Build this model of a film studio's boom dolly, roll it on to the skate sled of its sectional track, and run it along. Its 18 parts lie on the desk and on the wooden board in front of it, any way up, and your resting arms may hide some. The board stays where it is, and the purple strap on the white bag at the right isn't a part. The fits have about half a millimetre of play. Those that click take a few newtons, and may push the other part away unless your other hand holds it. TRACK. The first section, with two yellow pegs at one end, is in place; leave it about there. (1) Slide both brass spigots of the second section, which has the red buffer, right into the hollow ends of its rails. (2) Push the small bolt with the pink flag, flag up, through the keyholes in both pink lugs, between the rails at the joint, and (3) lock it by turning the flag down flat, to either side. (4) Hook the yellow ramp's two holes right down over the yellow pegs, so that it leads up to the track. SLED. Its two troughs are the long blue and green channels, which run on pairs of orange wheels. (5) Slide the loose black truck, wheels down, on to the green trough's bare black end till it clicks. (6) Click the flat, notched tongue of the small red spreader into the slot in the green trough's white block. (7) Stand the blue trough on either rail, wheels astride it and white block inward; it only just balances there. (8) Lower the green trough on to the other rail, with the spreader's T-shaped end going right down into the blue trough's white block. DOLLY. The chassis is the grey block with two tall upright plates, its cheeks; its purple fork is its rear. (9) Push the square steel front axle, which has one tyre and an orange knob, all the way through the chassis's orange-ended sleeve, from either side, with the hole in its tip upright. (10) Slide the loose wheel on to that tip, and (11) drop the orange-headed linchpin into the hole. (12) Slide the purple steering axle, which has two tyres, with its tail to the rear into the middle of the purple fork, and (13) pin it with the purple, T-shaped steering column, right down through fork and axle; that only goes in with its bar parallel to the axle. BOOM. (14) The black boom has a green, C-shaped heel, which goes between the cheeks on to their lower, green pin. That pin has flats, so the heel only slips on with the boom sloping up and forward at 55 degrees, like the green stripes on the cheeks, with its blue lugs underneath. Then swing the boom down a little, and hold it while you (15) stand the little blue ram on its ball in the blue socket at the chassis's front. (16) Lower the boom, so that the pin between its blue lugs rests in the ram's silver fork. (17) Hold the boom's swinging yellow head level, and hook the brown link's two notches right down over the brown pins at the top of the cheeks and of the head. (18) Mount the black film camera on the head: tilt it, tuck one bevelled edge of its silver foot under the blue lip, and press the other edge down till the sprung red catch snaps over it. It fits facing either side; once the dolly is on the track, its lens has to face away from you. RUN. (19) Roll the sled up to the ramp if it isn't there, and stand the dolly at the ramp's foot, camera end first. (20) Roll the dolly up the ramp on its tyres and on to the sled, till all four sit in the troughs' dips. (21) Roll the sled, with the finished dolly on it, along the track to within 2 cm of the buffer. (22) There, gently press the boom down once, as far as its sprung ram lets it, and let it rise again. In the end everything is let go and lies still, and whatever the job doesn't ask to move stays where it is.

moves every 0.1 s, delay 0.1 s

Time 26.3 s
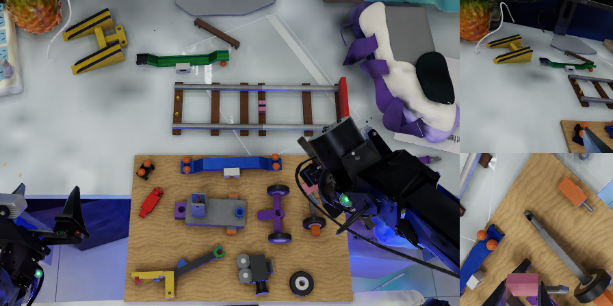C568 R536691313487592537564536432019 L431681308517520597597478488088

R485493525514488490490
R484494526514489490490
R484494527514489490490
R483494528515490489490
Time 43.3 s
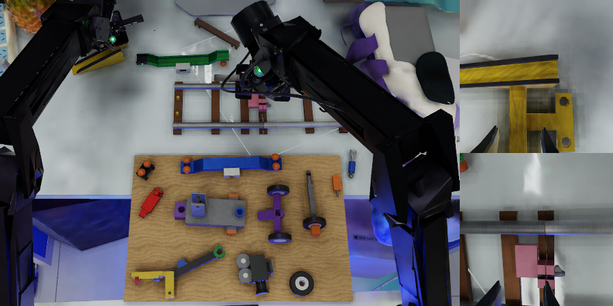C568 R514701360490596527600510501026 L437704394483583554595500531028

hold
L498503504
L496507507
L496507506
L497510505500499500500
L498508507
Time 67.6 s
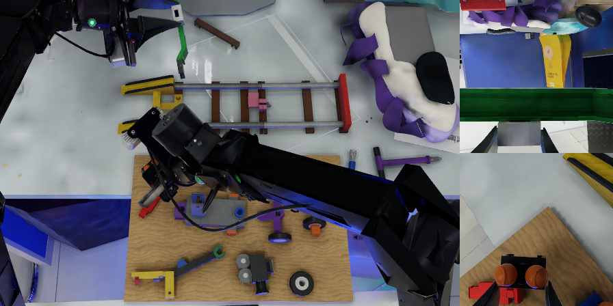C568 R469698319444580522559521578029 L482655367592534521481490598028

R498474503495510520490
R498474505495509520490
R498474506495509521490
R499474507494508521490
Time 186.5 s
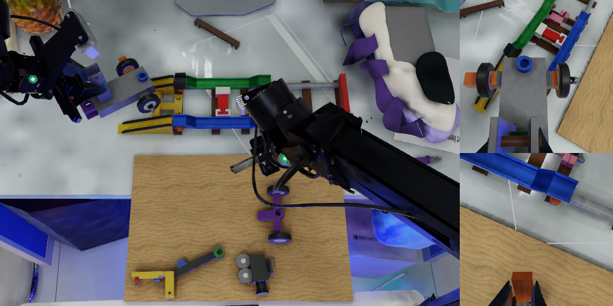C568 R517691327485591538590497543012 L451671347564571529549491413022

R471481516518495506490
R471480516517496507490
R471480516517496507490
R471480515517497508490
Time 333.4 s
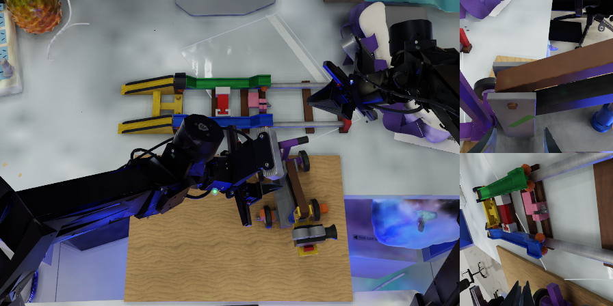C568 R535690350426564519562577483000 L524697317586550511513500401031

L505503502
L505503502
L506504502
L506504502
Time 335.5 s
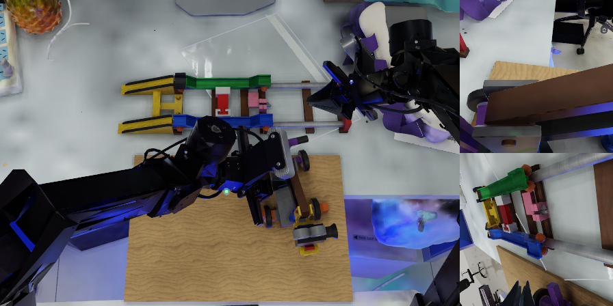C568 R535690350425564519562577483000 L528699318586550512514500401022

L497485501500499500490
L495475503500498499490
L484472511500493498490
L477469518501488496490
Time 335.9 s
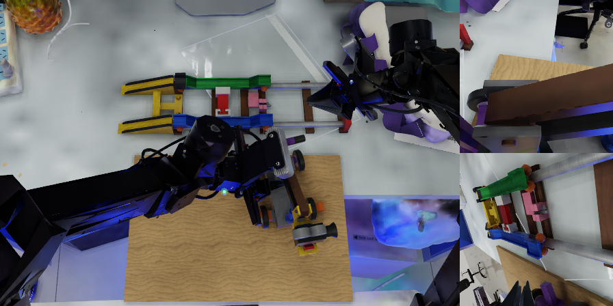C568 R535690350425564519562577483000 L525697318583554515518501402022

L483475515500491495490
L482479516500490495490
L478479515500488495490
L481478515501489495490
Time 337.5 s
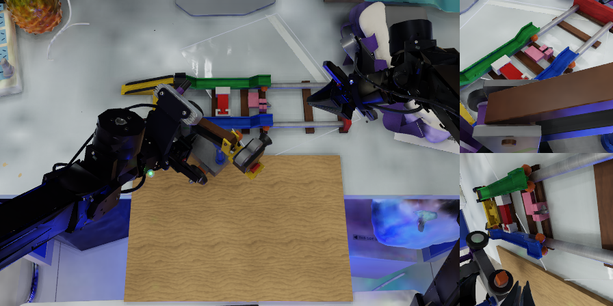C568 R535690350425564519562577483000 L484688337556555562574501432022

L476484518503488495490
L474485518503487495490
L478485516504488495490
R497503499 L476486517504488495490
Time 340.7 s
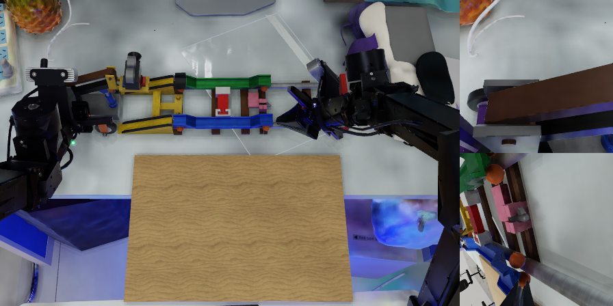C568 R523705347425564519562577483000 L429700357500554584600501499022

L501490506504500498490
L501491506504500498490
L501492504503500499490
L501496502
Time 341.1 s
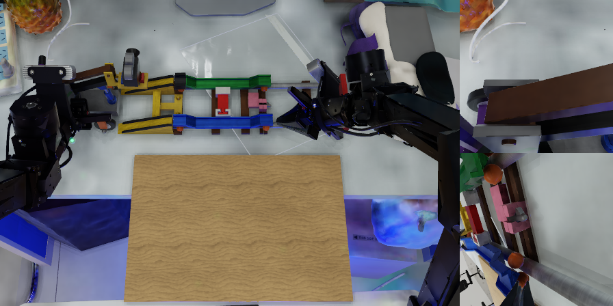C568 R523705347426564519562577483000 L429699358500552585600501499022

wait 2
R499500500 L501500500
R498500500 L501501500
R497500500501500500500 L500503501
R496499500 L500507500501500499490
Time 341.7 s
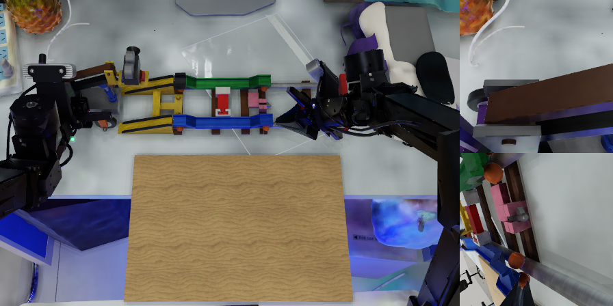C568 R523705347426564519562577483000 L429698359501551586600500499022

R496499500 L500508499
R497498501 L500508499
R498498501 L499507499
R498498501 L499506499
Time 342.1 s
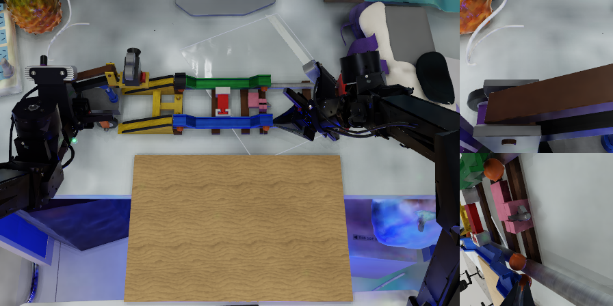C568 R521705347426564519562577483000 L429700359501550587600500499022

R498498501 L499506498
R499498501 L500505498
R499498501 L500504498
R500498501 L500504498
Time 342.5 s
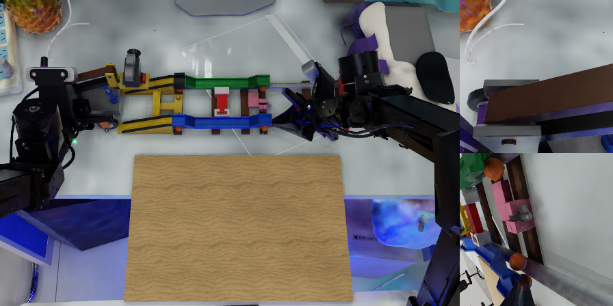C568 R521705347426564519562577483000 L429700359501550587600499499022

R500498501 L500504498
L500504498
L500503499
L500503499
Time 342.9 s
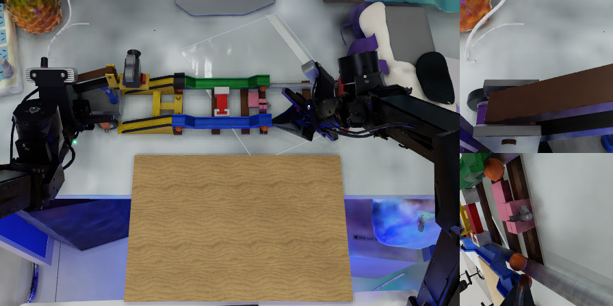C568 R521705347426564519562577483000 L429701359501550587600499499022

L500502499
L500502499
L500502499
L500502499
L500502499
L500502499
L500502499
L500502499
L500502499
L502502499
L505502498
L510501498499499499490
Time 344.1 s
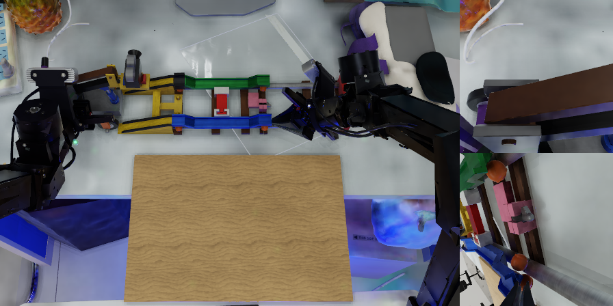C568 R521705347426564519562577483000 L430701359501550587600499499022

L512501498498499498490
L513501499498499496490
L513501499499499495490
L514501498499499493490
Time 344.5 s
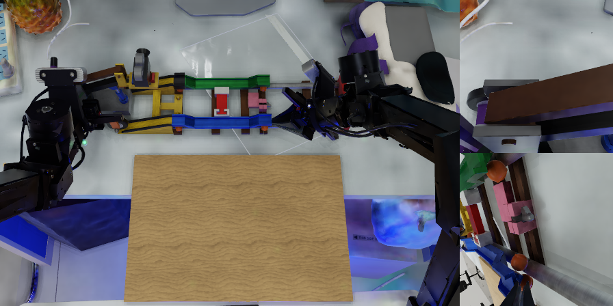C568 R521705347426564519562577483000 L435700359503550587600496499022

L515501499499500493490
L515501499499500493490
L516501499498500493490
L516501499498500493490
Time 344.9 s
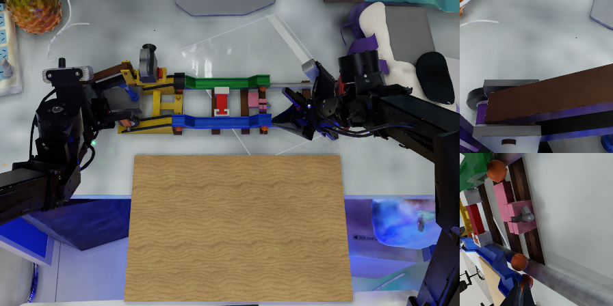C568 R521705347426564519562577483000 L440700359507549587599487500022

L515501498498500493490
L515501498499500493490
L514501498499500493490
L510501499499500495490
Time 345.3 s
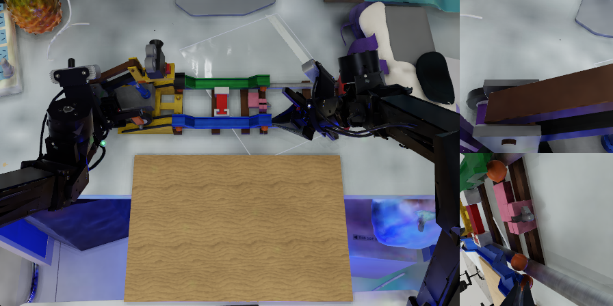C568 R521705347426564519562577483000 L445699359511548587598478500022

L508502499499500496490
L508502499499500496490
L509502499498500496490
L508502499498501497490
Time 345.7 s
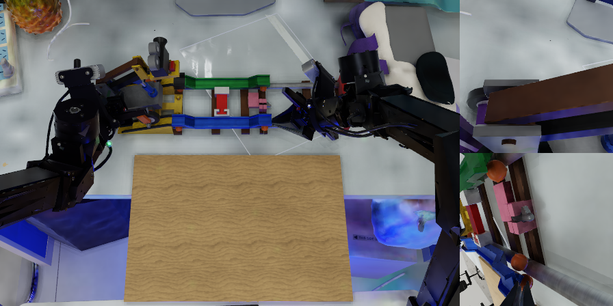C568 R521705347426564519562577483000 L449699359513548587596473500022

L507503498498501497490
L508503498499500497490
L506503498499500497490
L503503499
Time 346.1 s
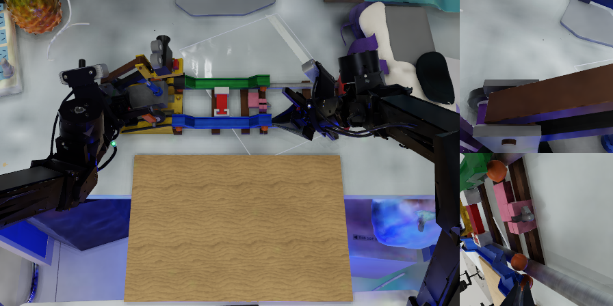C568 R521705347426564519562577483000 L451699359515547587595469500022

L500503499
L500503499
L500503499
L500503499
L500503499
L500503499
L500503499
L501503499
L501503499
L500503499
L500502498
L503501498
L505501498
L508499498
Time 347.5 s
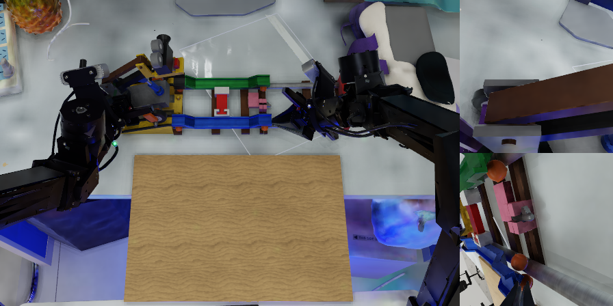C568 R521705347426564519562577483000 L452699359515547587595468500022

L511498498
L513497498
L513497498500501501490
L513497498500501503490
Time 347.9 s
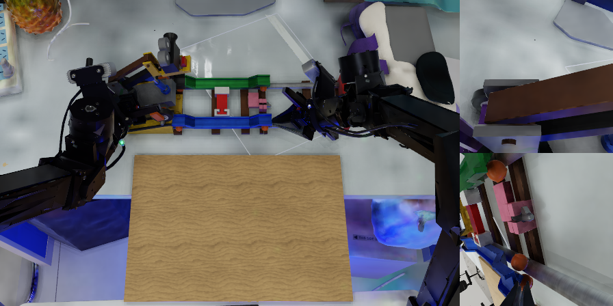C568 R521705347426564519562577483000 L455698359515547587595468501022

L512498498500501504490
L512498498499501505490
L512498498499501505490
L512498498500501505490
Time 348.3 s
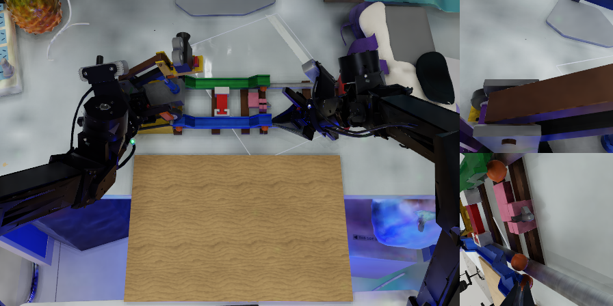C568 R521705347426564519562577483000 L459697359514548587596472500022

L512498498500500505490
L512498498500500506490
L513498498500501506490
L512499498500501507490
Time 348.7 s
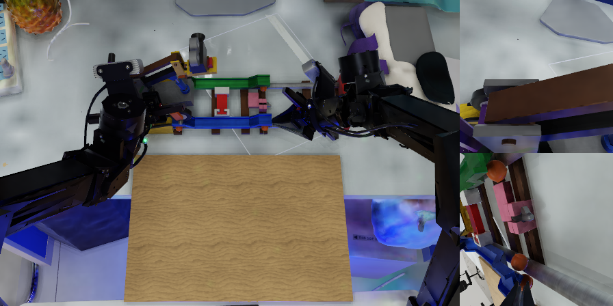C568 R521705347426564519562577483000 L464696359511548587598478500022

L512499498500500508490
L511500498500500510490
L510501498500500511490
L510501498500500511490
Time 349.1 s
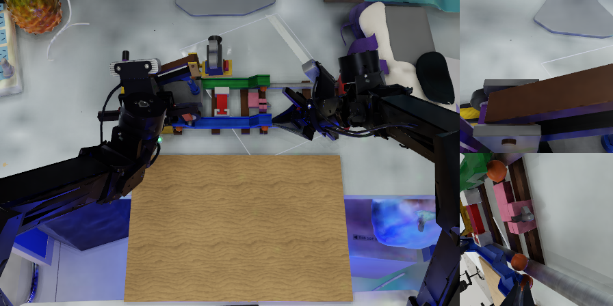C568 R521705347426564519562577483000 L468695359506549587599488500022

L510501498499500511490
L507501498499500508490
L506500498499501505490
L506499498500500504490
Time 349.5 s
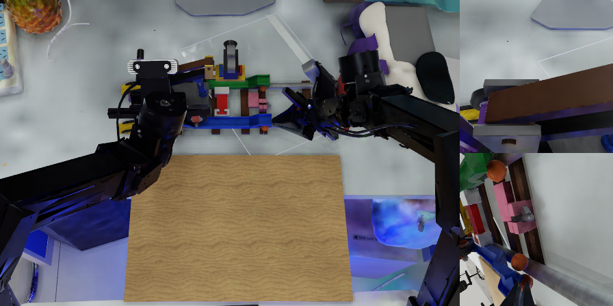C568 R521705347426564519562577483000 L471695359500550587600499500022

L507499498500500504490
L508499498500500504490
L506499498500501503490
L504499499
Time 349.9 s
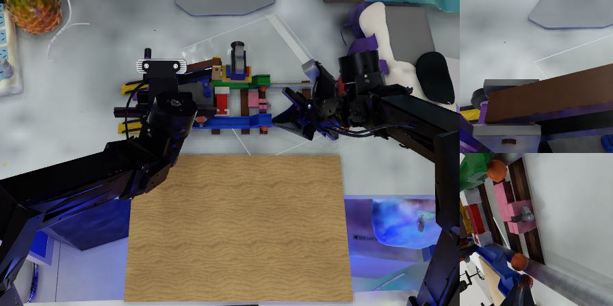C568 R521705347426564519562577483000 L474695359498550587600503500022

L502500499
L502500499
hold
hold
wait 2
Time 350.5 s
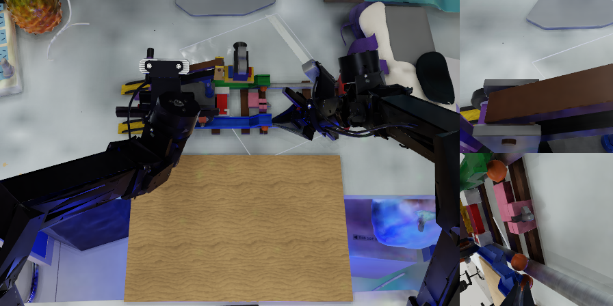C568 R521705347426564519562577483000 L474694359498550587600504500022

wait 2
L502500499499500501490
L504500498499500502490
L507499498500500503490
L509499498500499504490
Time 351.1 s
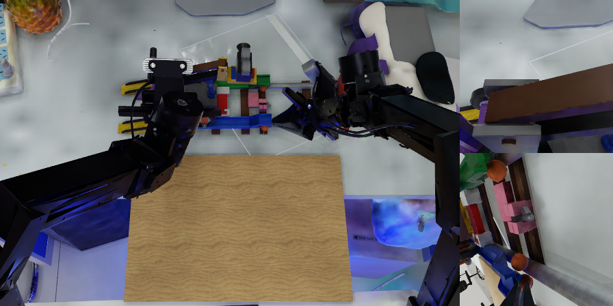C568 R521705347426564519562577483000 L476694359498550587600506499022

L510498499500499504490
L510498499500499504490
L510499499
L510499499500499502490
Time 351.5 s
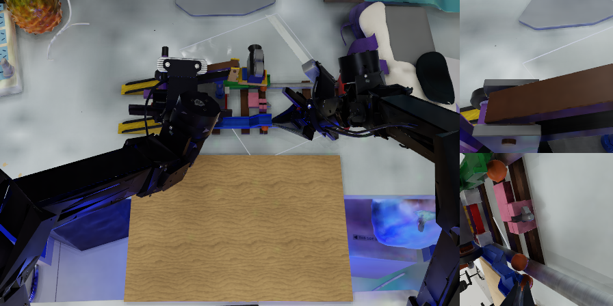C568 R521705347426564519562577483000 L480693359495550587599511500022

L511500499
L510500499
L506500500
L505500501
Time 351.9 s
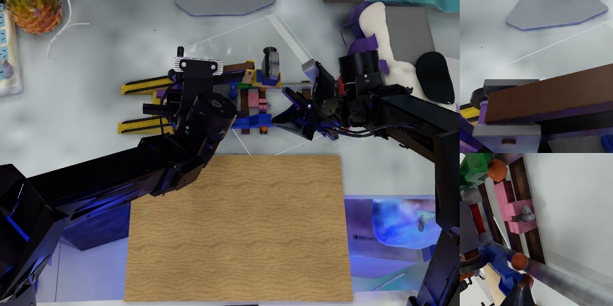C568 R521705347426564519562577483000 L486693359496550586599512497022

L505500501
L505500501
L505501501501497498490
L504501501501497497490
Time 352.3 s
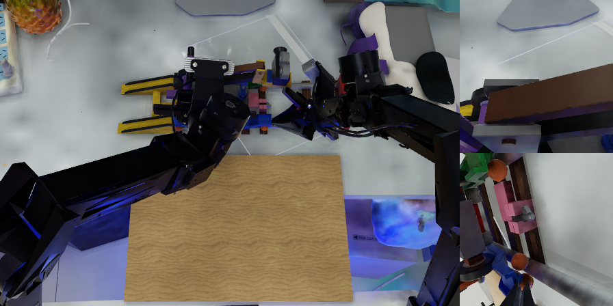C568 R521705347426564519562577483000 L490694359497550586599511497022

L500501502501497498490
L500501502500498497490
L500502502500498496490
L502502502500498495490
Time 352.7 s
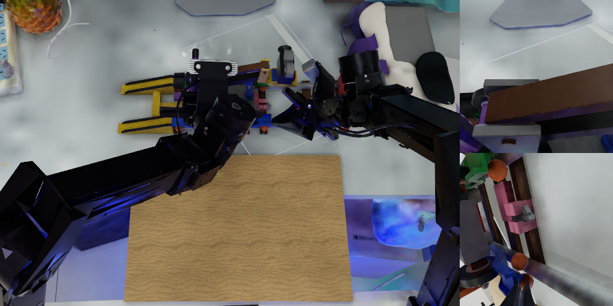C568 R521705347426564519562577483000 L493694359499550586600505498022

L502502502501498495490
L501502502501498496490
L499501502
L498500502
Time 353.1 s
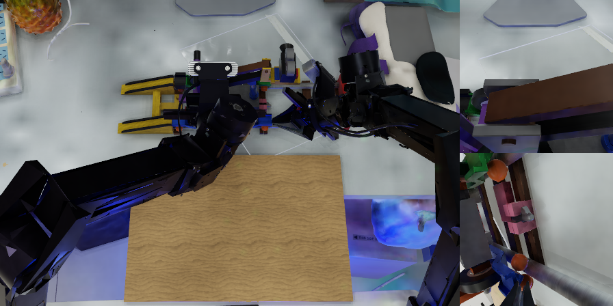C568 R521705347426564519562577483000 L494695359501550586600500499022

L497500502
L497500502
L498500502
L497500502
L497500502
L498500502
L498500502
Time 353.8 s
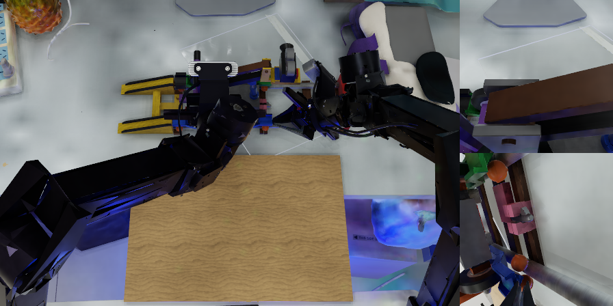C568 R521705347426564519562577483000 L494695359501550587600500499022

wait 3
R502500499
R506500499
R514494497
R522488495
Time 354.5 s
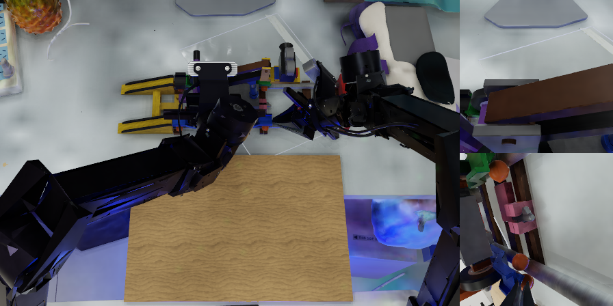C568 R522704347425564519562577484000 L494695359501550587600500499022

R525479497498503497500
R523472499496504494500
R518474501496505494500
R519476502495506492500
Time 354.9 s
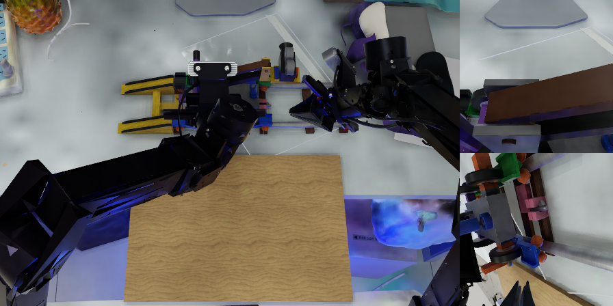C568 R529694347427565521562576482000 L494695359501550587600499500022

R519475503494507491500
R520470505495508490500
R515483501495506492500
R515484501494507492500 L501500500
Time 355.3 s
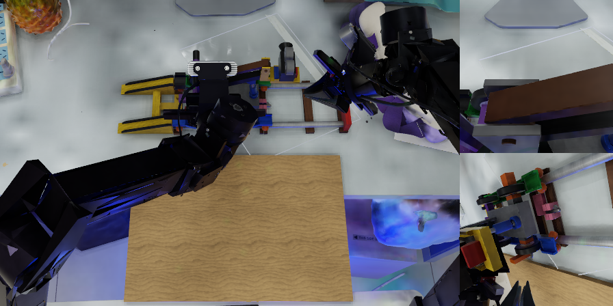C568 R533682350433571524567571477000 L494695359501550587600499500022

R518479503494508491500 L503500500
R520471506495509491500 L504500499
R516483501495506493500 L503500499
R516484500494506493500 L504501499
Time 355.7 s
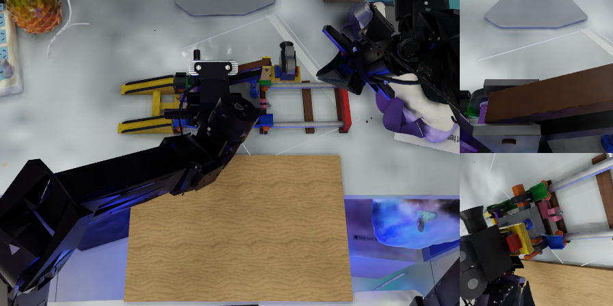C568 R537671352441576526570565470000 L495695359500549587600499500022

R518479502493507491500 L506501499
R520472505494508490500 L508501498
R516486501494506492500 L506501498
R515491499494506493500 L510501498
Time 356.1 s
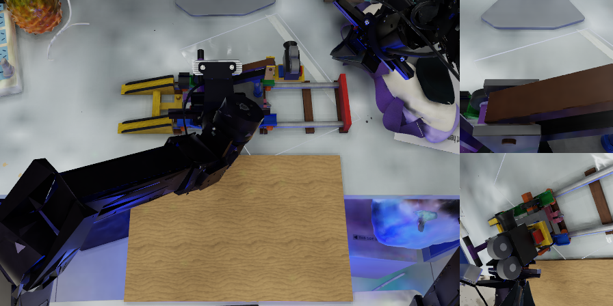C568 R541660355448581527573559465000 L496695359500549587600499500022

R516487501494507493500 L514501498
R514490501495505494500 L518500497
R510501498496504496500 L519500497
R507508497496503497500 L518500497
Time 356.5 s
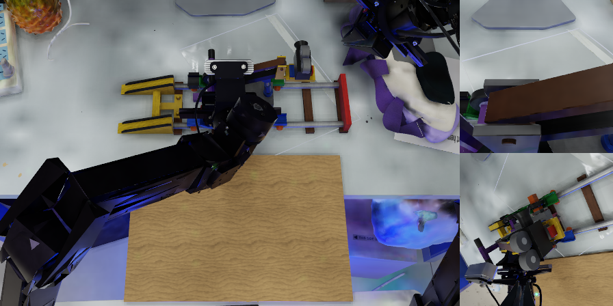C568 R544654356453584527574554460000 L502695360501549587600499500022

R507507499497502497500 L518500497
R506505500498502497500 L519500497
R506505499498502497500 L519500497
R505504500 L519500497
